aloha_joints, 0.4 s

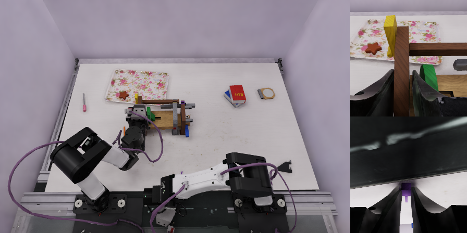R joints 92 111 71 -52 11 -71, 58 12 13, 21 -5 -98, 31 95 2, 11. L joints -39 94 19 76 -41 2, 351 164 129, 100 3 2, 3 -100 -1, 24. Camera -189 24 952, 53 -1 -85, 0 -100 0
[-0.688, 1.633, 0.331, 1.329, -0.715, 0.030, 0.28, 1.597, 1.944, 1.234, -0.906, 0.198, -1.231, 0.13]

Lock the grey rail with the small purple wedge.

[-0.750, 1.575, 0.264, 1.327, -0.785, 0.026, 0.34, 1.597, 1.944, 1.234, -0.906, 0.198, -1.231, 0.00]
